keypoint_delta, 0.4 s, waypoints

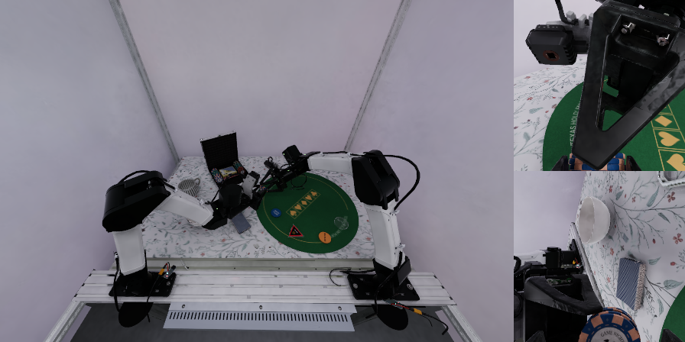R 30 508 496, -88 40 -26, 31 90 32, 79. L 14 507 481, 66 15 74, 75 0 -67, 38. Camera 651, -1 64 77, 100 1 0

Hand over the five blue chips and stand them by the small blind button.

R501506500513536513488463485 L501499500490499510506499494
